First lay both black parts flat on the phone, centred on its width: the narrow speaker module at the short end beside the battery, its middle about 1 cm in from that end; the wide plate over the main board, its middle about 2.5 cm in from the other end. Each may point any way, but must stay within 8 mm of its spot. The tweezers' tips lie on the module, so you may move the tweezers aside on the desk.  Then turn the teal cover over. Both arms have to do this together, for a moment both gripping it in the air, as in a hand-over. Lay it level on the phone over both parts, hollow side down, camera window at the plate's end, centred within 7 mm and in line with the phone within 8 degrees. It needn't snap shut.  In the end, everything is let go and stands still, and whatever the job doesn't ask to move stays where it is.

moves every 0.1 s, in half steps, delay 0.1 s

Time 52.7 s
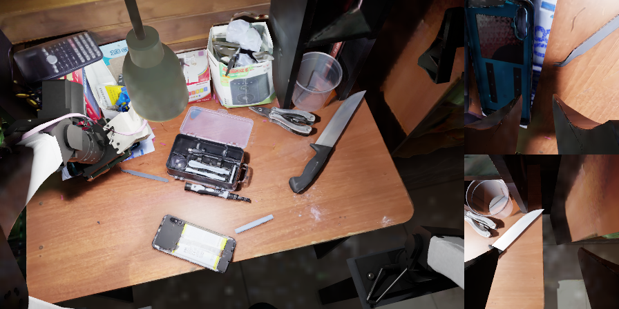C566 R583616346484559579598500520087 L433683325517593534552521417032

L494498517499510496500
L494496519501510496500
L495498515499508496500
L500498510499506494500
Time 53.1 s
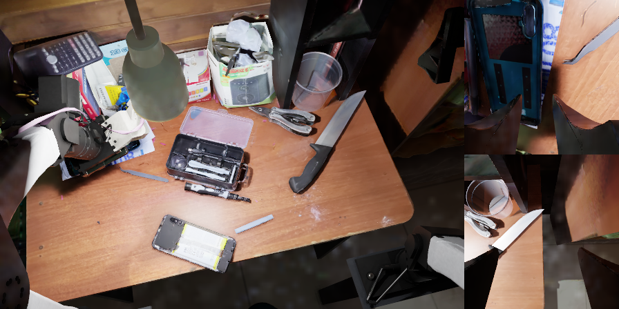C566 R583616346484559579598500520087 L431683327516593533548522415032

L503498507499504494500
L505496505500502492500
L505496505500500492500
L505496505500500492500
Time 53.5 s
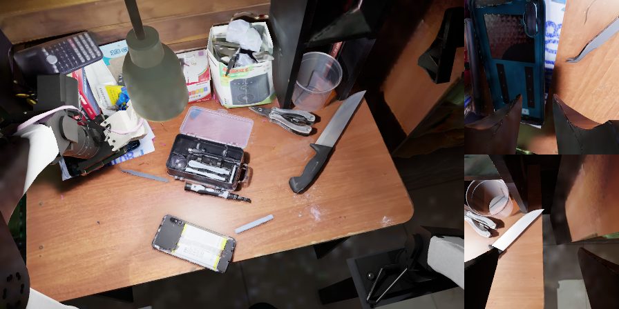C566 R583616346484559579598500520087 L430683327516593532546522414032

L507496506500500492500
L505498505500500492500
L506500501
hold
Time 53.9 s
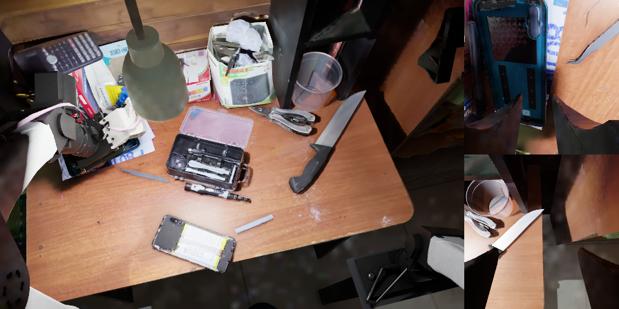C566 R583616346484559579598500520087 L431683328519593532547520414032

hold
hold
hold
hold
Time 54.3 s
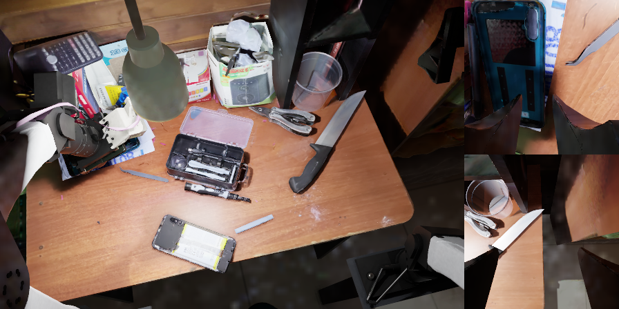C566 R583616346484559579598500520087 L431683328520593532547519414032

L498510500498500502500
L496520499496500501500
L496520497
L496518499496500499500
L496516499496498499500
L496516499
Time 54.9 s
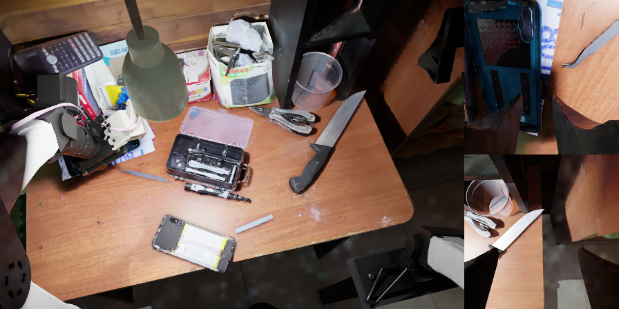C566 R583616346484559579598500520087 L431686327521594529547516413032

L498514502498500500500
L498514502498500500500
L500514502
L499510504
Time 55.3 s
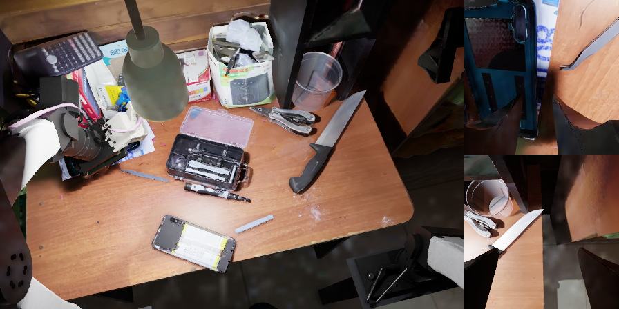C566 R583616346484559579598500520087 L431689326521594526547513413032

L499504504
L499502504
hold
hold
hold
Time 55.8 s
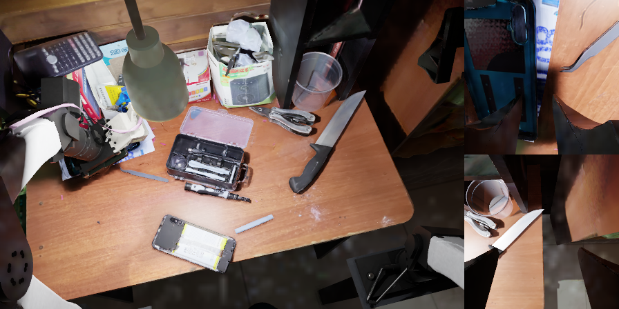C566 R583616346484559579598500520087 L431689326521594526547513413032

hold
hold
L500504498
L501504496
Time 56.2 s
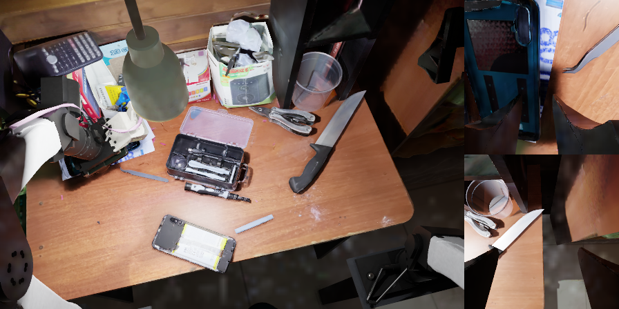C566 R583616346484559579598500520087 L431689327521594527547514413032

L501504496
L501504494
L501504496
L501504496
L501504496
L501504496
L499504496
L501502496
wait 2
L500502498498500500467
L500502498498500500467
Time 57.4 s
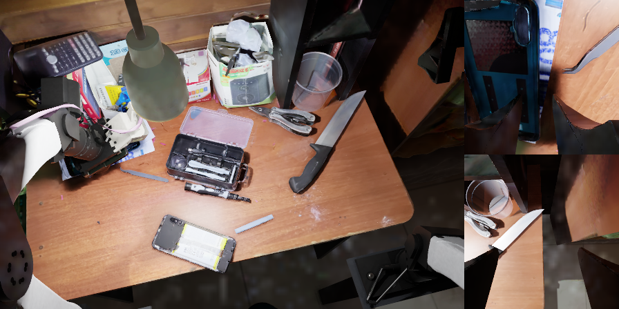C566 R583616346484559579598500520087 L431689327521594527547515413024

L501502494496500499485
L499502494
L501502494
L501500494
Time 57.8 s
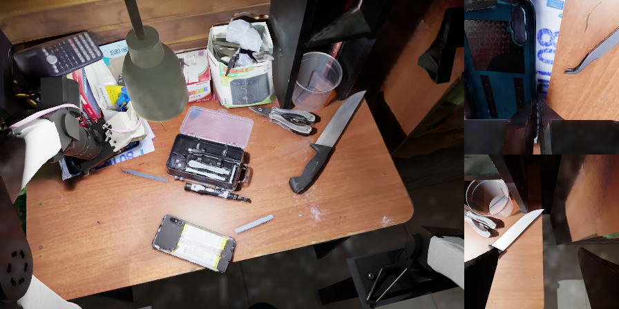C566 R583616346484559579598500520087 L431689327521594528547515413002

R487504495499496506500 L505482478498500502499
R474508488496494509500 L509462465500500500499
R453514480492488517500 L520446445501498496499
R436520472491484525500 L525436438502496492499
R439524471488486526500 L524436454506494493499
